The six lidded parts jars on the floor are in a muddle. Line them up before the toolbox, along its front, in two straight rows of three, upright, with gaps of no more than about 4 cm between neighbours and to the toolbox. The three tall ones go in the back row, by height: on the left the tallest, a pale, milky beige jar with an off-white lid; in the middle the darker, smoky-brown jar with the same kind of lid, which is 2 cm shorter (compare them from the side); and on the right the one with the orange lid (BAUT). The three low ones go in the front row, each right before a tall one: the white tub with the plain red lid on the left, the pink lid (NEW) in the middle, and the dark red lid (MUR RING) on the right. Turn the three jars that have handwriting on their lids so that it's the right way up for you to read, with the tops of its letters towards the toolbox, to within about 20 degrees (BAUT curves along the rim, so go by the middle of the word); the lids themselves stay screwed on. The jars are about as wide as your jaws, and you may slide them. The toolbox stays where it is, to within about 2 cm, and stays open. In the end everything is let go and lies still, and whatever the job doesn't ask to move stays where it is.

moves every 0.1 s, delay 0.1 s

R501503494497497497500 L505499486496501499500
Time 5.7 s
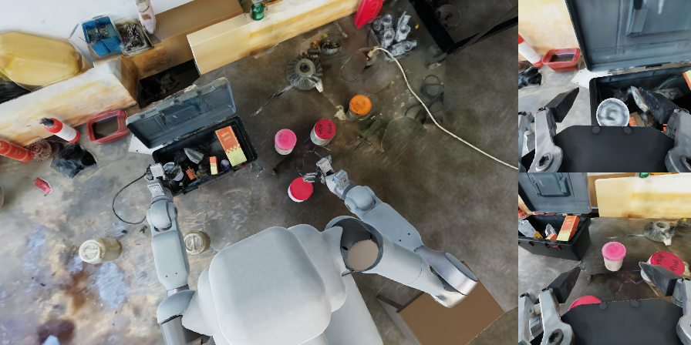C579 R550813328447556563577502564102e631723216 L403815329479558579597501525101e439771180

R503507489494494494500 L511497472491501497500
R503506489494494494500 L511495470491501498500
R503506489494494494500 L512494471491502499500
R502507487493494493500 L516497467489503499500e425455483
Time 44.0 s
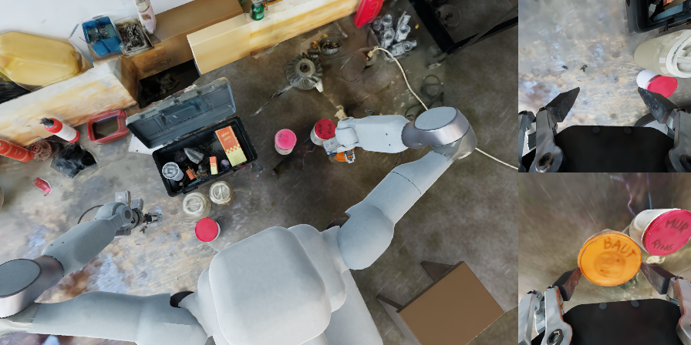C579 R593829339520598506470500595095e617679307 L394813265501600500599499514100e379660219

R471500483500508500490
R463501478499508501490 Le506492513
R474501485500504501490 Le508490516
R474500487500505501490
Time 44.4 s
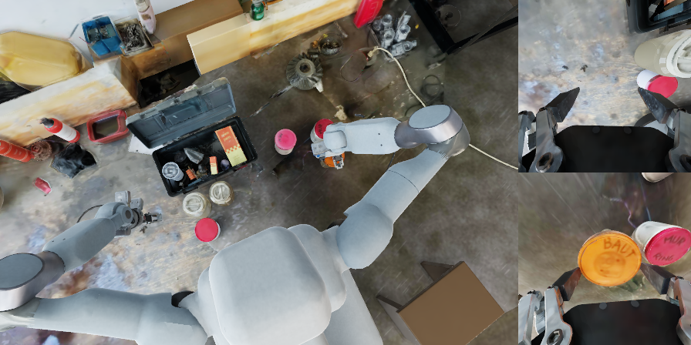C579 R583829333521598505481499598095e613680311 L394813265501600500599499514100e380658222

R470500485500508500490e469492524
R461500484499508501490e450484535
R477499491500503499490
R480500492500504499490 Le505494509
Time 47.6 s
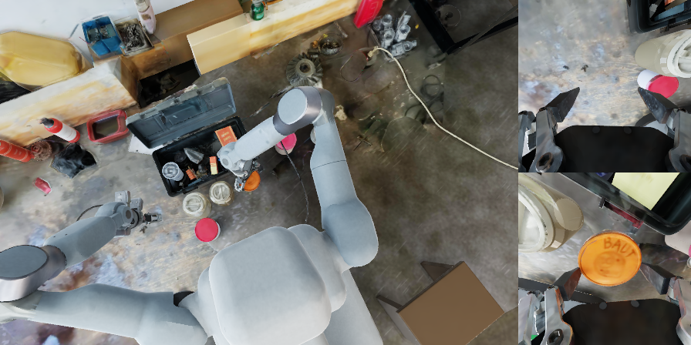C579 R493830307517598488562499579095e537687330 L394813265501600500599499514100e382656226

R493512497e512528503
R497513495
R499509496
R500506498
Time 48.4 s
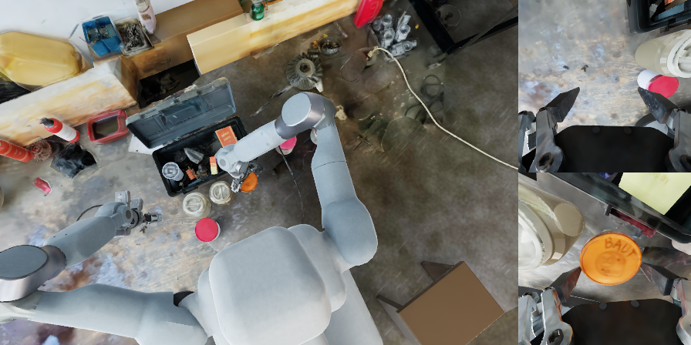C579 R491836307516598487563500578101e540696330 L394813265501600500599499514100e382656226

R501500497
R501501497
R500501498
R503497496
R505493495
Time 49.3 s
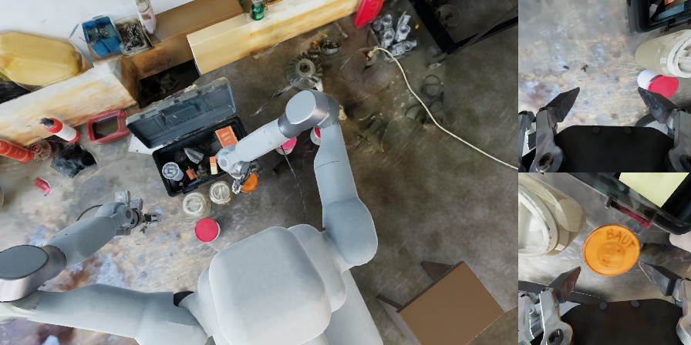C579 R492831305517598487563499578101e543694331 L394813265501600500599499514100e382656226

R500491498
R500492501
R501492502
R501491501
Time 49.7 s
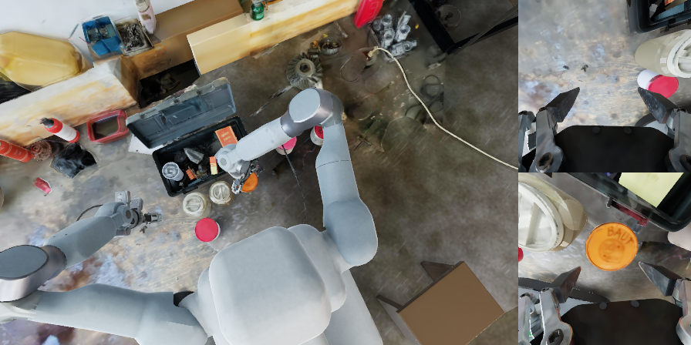C579 R492828305517598487563500578101e544692331 L394813265501600500599499514100e382656226

R501493502
R500496502e506501501
R500499501e505503501
hold
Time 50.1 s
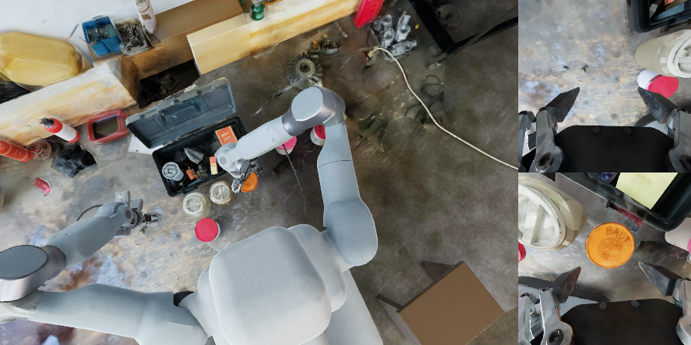C579 R492826305517598487563500578101e546691332 L394813265501600500599499514100e382656226

hold
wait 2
R510498512501498501500
R520496523502497502500
R522496523502498502500
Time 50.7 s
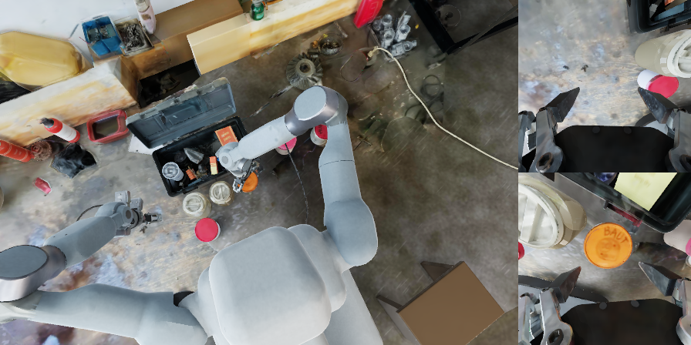C579 R496825309515598489561500580101e550690332 L394813265501600500599499514100e382656226

R522496521501497502500
R524496523501496502500e516480500
R526497527502496502500e513476499
R527498528502496501500
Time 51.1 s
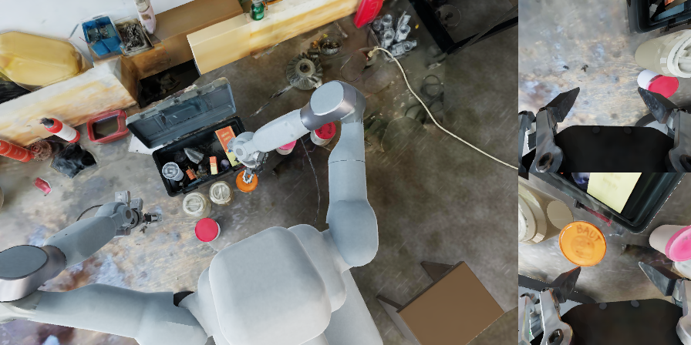C579 R504824319512599492556500583101e560686332 L394813265501600500599499514100e382656226

R528500528501496501500
R526501527502497502500
R526504528502497502500e511485498
R526507526501496502500e504484498
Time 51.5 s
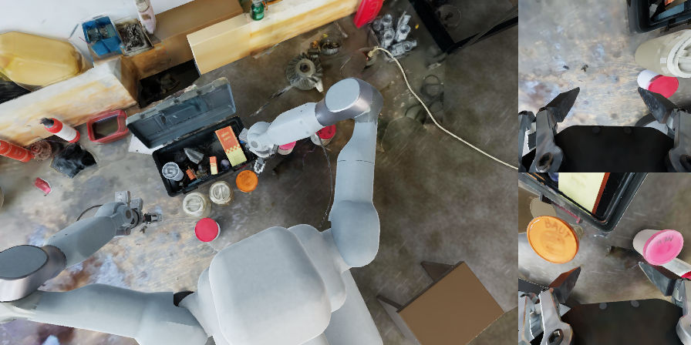C579 R514825328508599494551501586101e567682331 L394813265501600500599499514100e382656226

R527508530502496501500
R527509529502497502500
R526511528502497502500
R526512526502498502500e498493499
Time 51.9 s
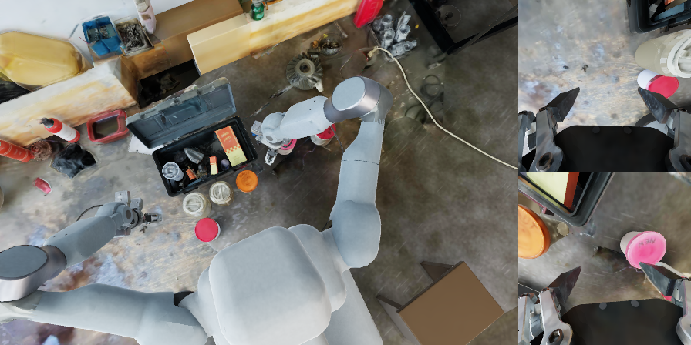C579 R524828340506600497544500590101e570679330 L394813265501600500599499514100e382656226

R525513525501497502500e491492500
R527511527502496501500
R523510524502498501500
R518509517501499501500e493499501
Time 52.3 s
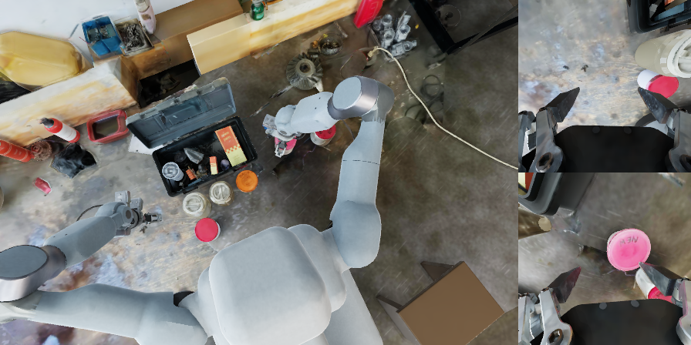C579 R532833349502600499540500592101e570677330 L394813265501600500599499514100e382656226

R510506509e486496501
R509503509501499499500
R508503510501499500500
R509504510500499501500
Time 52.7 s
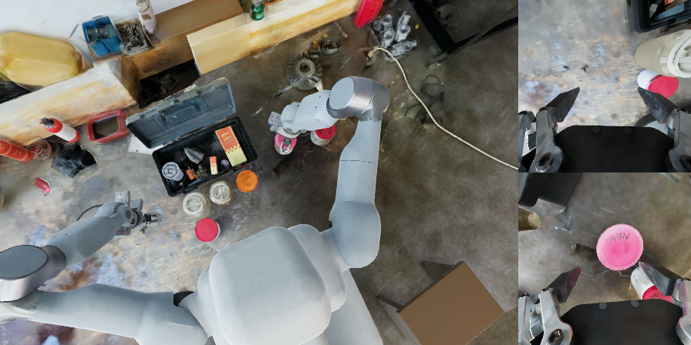C579 R536834352501600500539500592101e567677331 L394813265501600500599499514100e382656226

R508505507e493500501
R508504507501499500500e491499501
R507503506
R506503507
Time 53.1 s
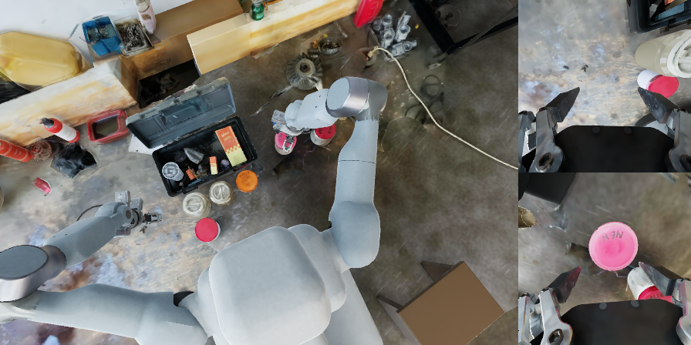C579 R538836354501600500538500593101e566678331 L394813265501600500599499514100e382656226

R505503507500499501500
R504503504
R504502502
R502501500
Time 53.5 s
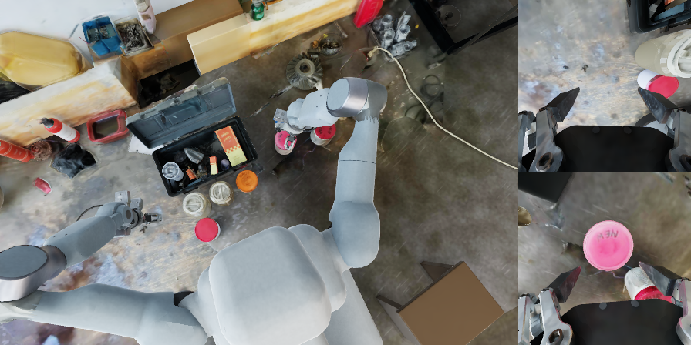C579 R539837356500600500537500593101e566679331 L394813265501600500599499514100e382656226

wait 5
R500506499
R500513498
R499514498
R497512500
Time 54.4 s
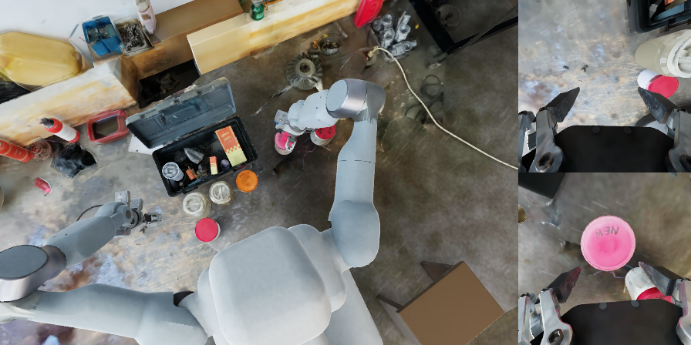C579 R540841355500600500537500593101e566682331 L394813265501600500599499514100e382656226

R497515501
R497519500
R492514501
R486506504
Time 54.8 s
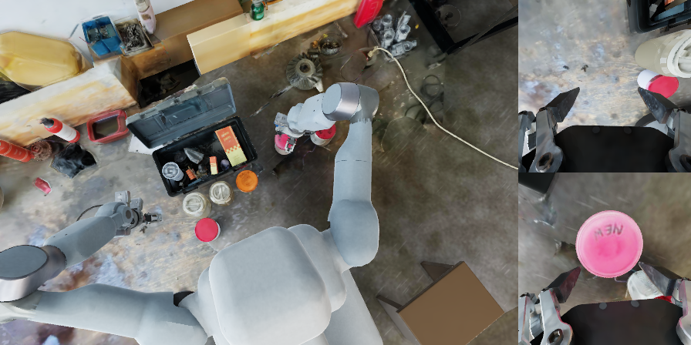C579 R540847356500600500537500593101e564687332 L394813265501600500599499514100e382656226

R487501505
R493500502
R498500500500500500470
R498500499500500500470
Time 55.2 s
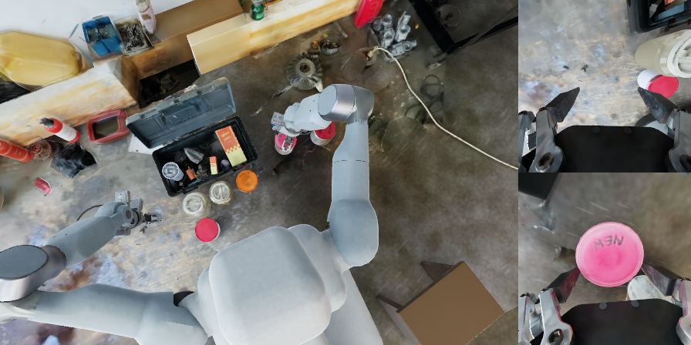C579 R537847357500600500537500593096e562688332 L394813265501600500599499514100e382656226

R498500499500500500475
R498500499500500500475
R498500499500500500475
R498497499
R498493499
R498483500
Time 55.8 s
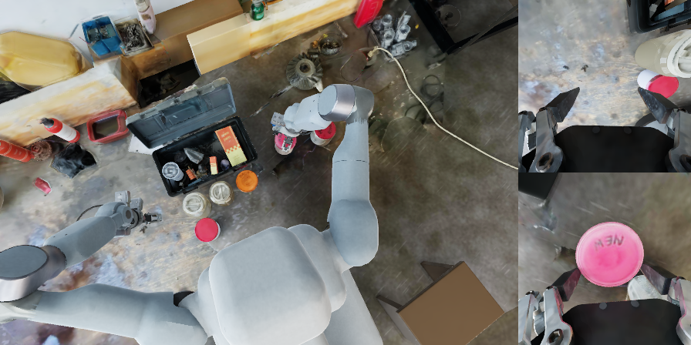C579 R537847356500600500537500593096e563687332 L394813265501600500599499514100e382656226

R498475503
R498482503
R498492502
R499498500
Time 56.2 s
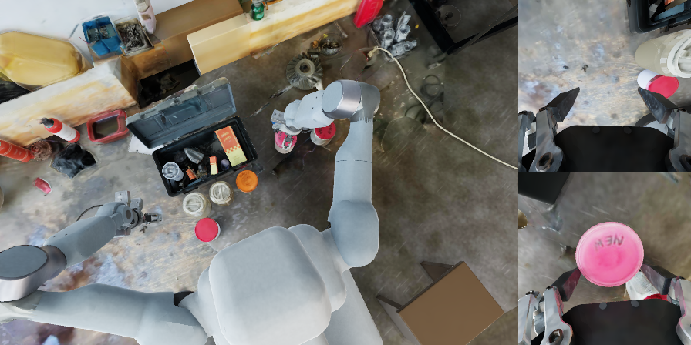C579 R537841356500600500537500593096e564682332 L394813265501600500599499514100e382656226

R499498501
R498498502
R498498502
R499498502
R499499501
hold
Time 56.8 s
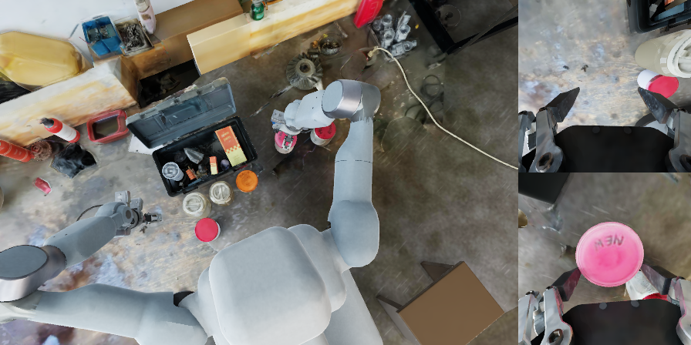C579 R537840357500600500537500593096e564682332 L394813265501600500599499514100e382656226

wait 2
R498500491500495500490
R496500481500489500490
R494500470499484500490
R493500466499482500490
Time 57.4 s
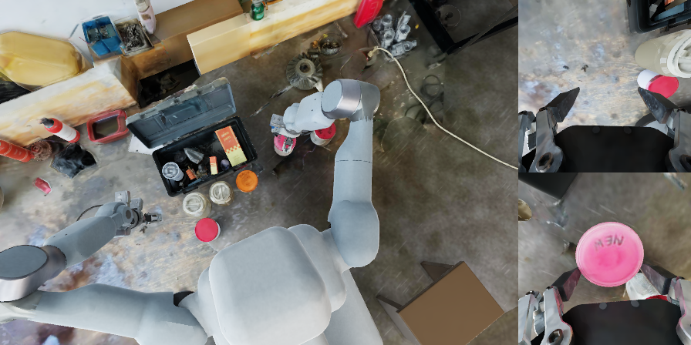C579 R535840351500600500524500597096e562680332 L394813265501600500599499514100e382656226

R493500465499481500490
R494500464500481500490
R494500464500481500490e493497500
R494500463499481499490e492498500
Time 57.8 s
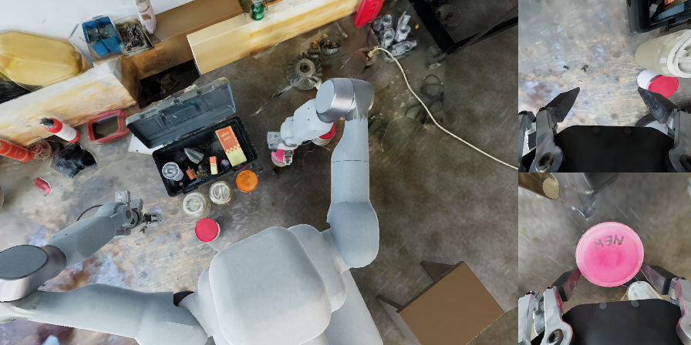C579 R533840338500600501496499600096e558678332 L394813265501600500599499514100e382656226

R492500463499481500490
R490500463499481500490
R493500463499481500490
R494500463499480499490
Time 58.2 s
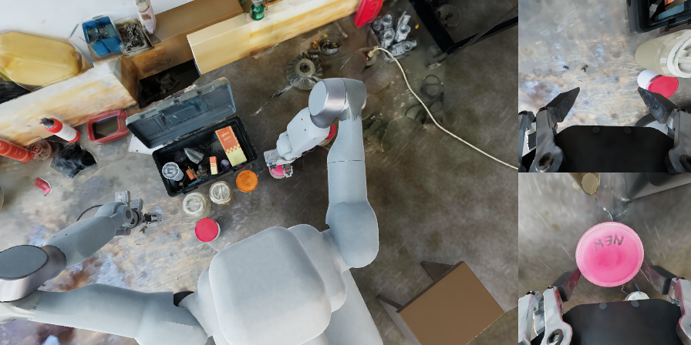C579 R528840324499600501469499595096e552678331 L394813265501600500599499514100e382656226

R495500463499481499490
R494501463499481500490e491506500
R495501462499481499490e495509501
R493501460498482500490
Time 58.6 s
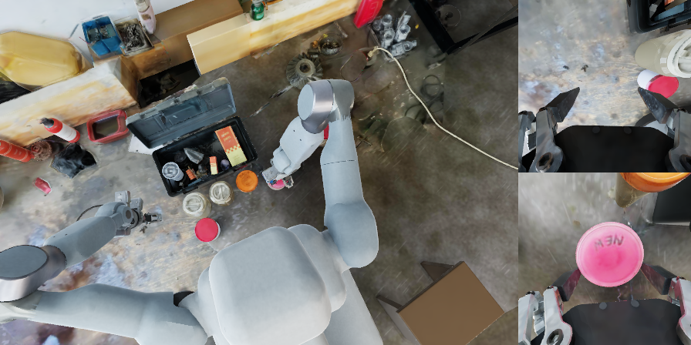C579 R526840311500600501444499583096e545679331 L394813265501600500599499514100e382656226

R489500460498481500490
R492500461499480500490
R491501461499480500490e488513499
R491501461499481499490e491516499
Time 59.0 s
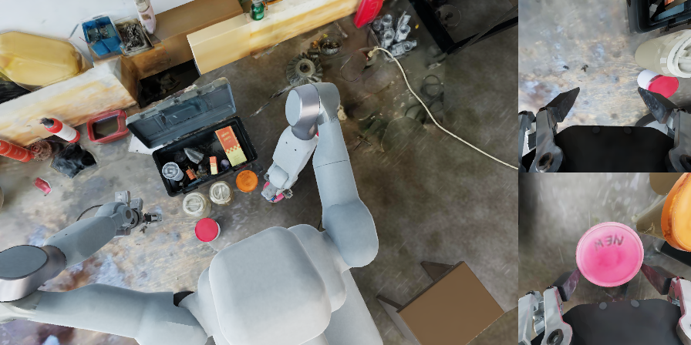C579 R522840298500600501422499563096e537682330 L394813265501600500599499514100e382656226

R485501462499482500490
R479500464498481500490
R475500469499481500490
R471500475500481500490e481512494
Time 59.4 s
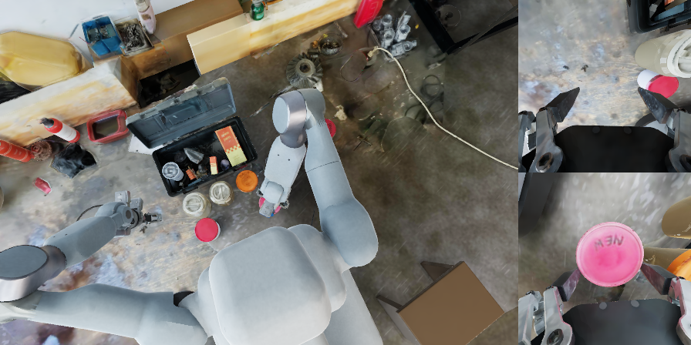C579 R514840285500600501409500541096e529686328 L394813265501600500599499514100e382656226

R482500484499488500490e502512501
R478501487499490500490
R473501489500485500490
R474501490499488501490e494508497
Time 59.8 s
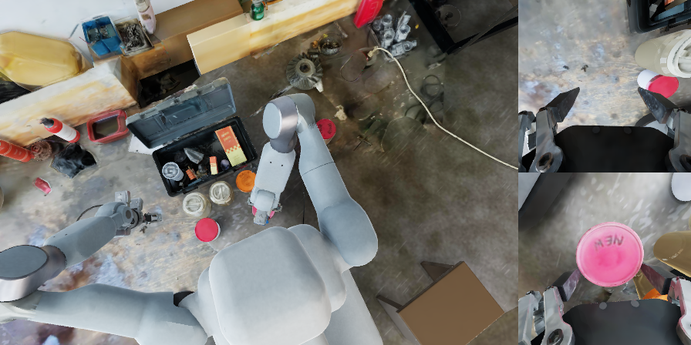C579 R504840279500600501402500520096e523689326 L394813265501600500599499514100e382656226

R477501493499489500490e500510500
R472502492500486500490
R473500491500489501490
R474500491499490500490e502515500
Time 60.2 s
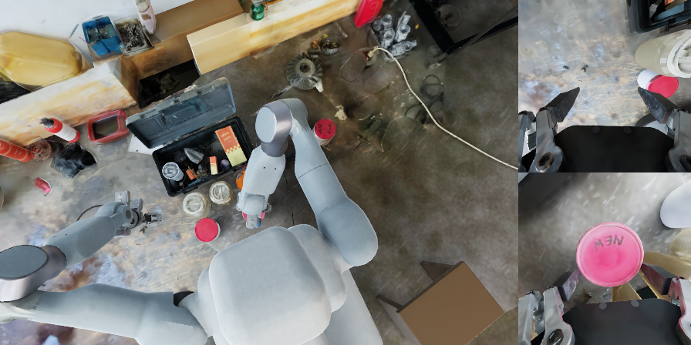C579 R494840278500600501400500504096e520692324 L394813265501600500599499514100e382656226

R472501491499485499490e505521501
R474501491499490501490
R474501490499490501490
R471502490499484500490e502524498
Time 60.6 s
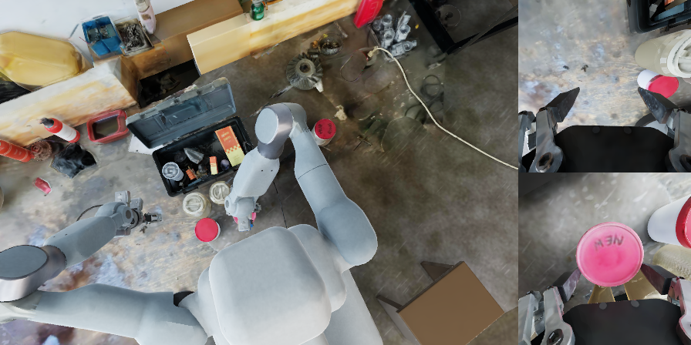C579 R486841276501600501401501485096e520698324 L394813265501600500599499514100e382656226

R474501490499489501490e507524500
R478501491499492501490
R478503490499488499490
R478506492499490500490e502526495
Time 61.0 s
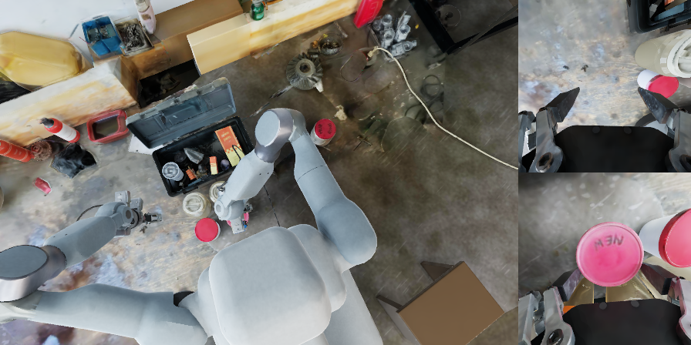C579 R476841273501600501406501466096e521705323 L394813265501600500599499514100e382656226

R485510493499495501490e506527496
R495513496
R498513496
R499510497e513522498
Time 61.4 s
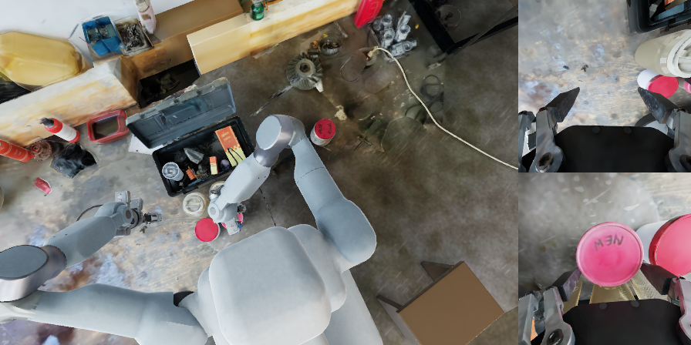C579 R471845272499600500407500463096e523713322 L394813265501600500599499514100e382656226

R501507497e518525499
R502504495498501499514
R499501495499500500506
R499500498500500500505
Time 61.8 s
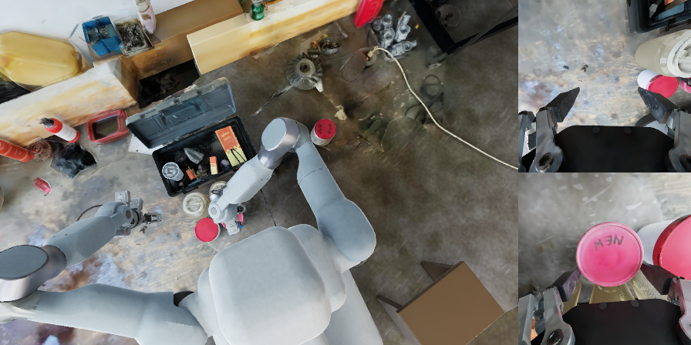C579 R471847272500600500407500462100e526718321 L394813265501600500599499514100e382656226

R501500498
R501500497
R501500497
R500500498
R499497501
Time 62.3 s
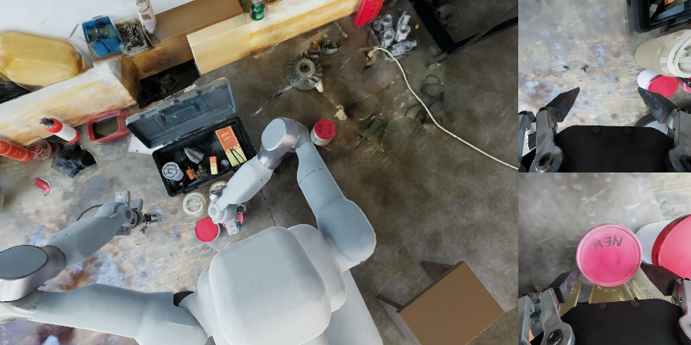C579 R471847272500600501407500462101e526718321 L394813265501600500599499514100e382656226

R498494504
R498477505e518501507
R499463505e524497510
R497474498
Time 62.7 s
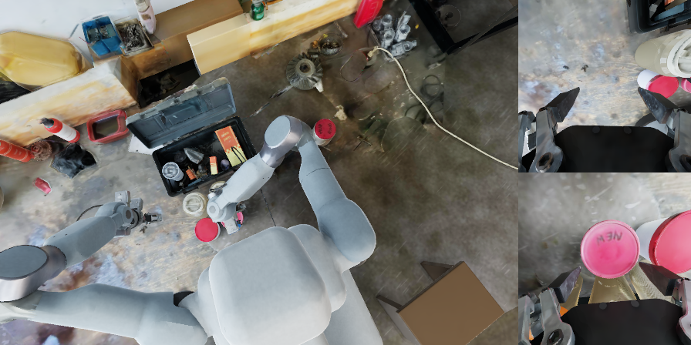C579 R472839274501600501407501463101e529718323 L394813265501600500599499514100e382656226

R497490498
hold
R501500502
R501500502
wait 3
R514498508500498500500
R527497515500495500500
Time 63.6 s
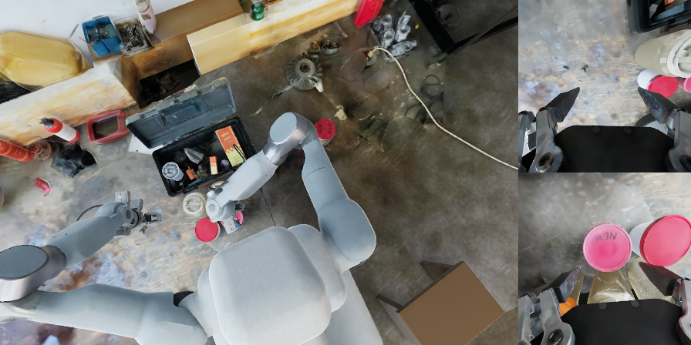C579 R472836274500600500408500461101e534717325 L394813265501600500599499514100e382656226

R529497516500496499500e533497509
R528496513500495500500e535500507
R529496511499495501500
R532496513499495500500
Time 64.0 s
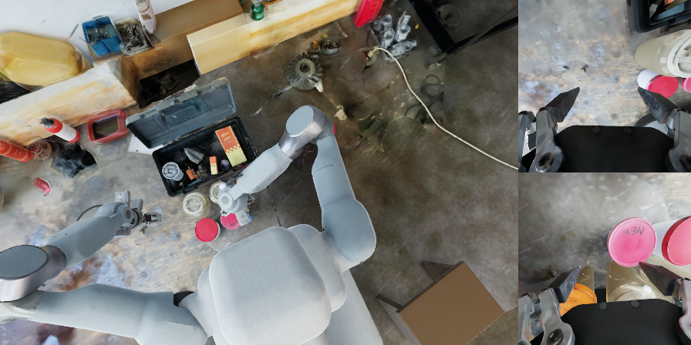C579 R484835281499600500411500454101e546714328 L394813265501600500599499514100e382656226

R521497510500497499500
R521497511500496500500
R526497514499494500500e530490503
R535497519500495499500e537488503
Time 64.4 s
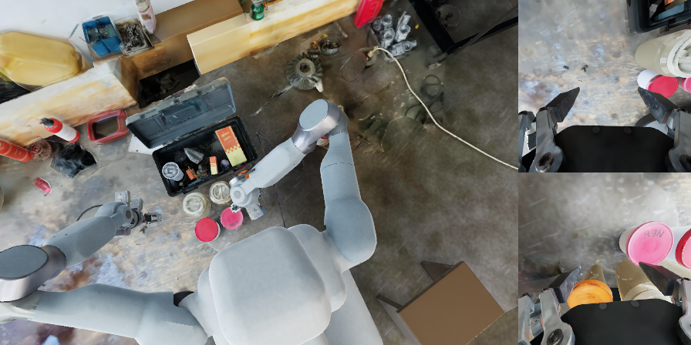C579 R495833286500600500415500448101e555709330 L394813265501600500599499514100e382656226

R520498510
R520498510500497500500
R524497516500495500500
R532497523500495499500
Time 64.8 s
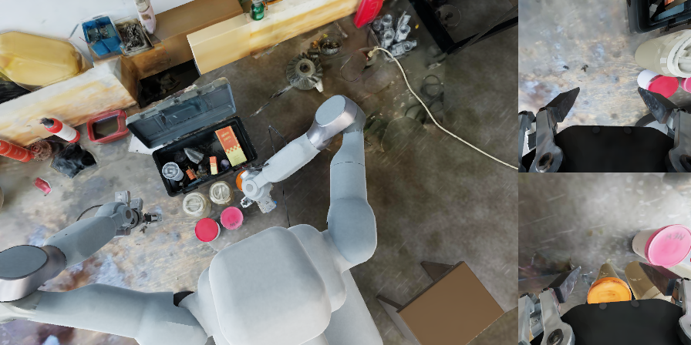C579 R504832292500600500418500443101e566705330 L394813265501600500599499514100e382656226

R519498514500497500500
R518499515500497500500
R522498519499495500500
R528498527500495499500e533489494
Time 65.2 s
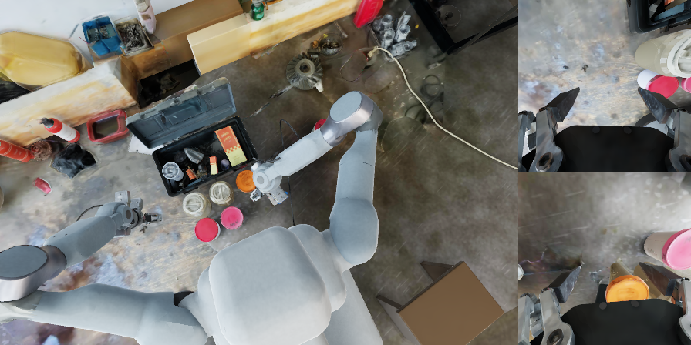C579 R513831299500600499422499438101e575700329 L394813265501600500599499514100e382656226

R517499518e522495495
R515500518500498500500
R518499523500495501500
R526499532501496500500
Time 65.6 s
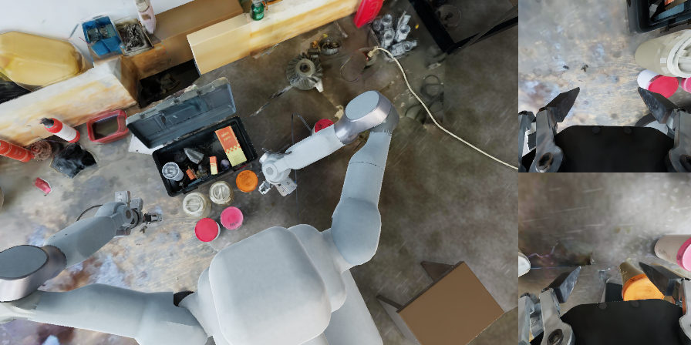C579 R521831308499600500426499433101e584696327 L394813265501600500599499514100e382656226

R516500519
R516500520500497499500
R520500523500495500500
R525501532501496500500
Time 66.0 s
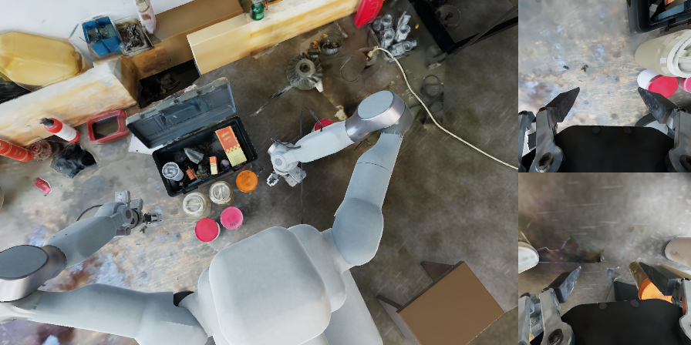C579 R528831317499600500431500428101e591692325 L394813265501600500599499514100e382656226

R516501519
R516501521500497499500
R520501524500495500500
R526501532501496499500
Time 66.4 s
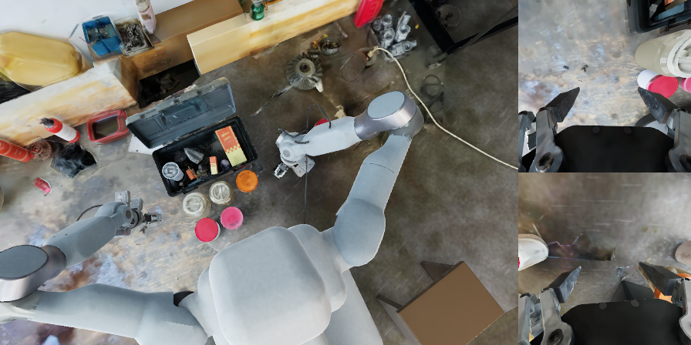C579 R535831325499600500436499424101e595689323 L394813265501600500599499514100e382656226

R518501519e498487501
R516502520500497500500e494485503
R520502524500495500500
R528502533501495499500
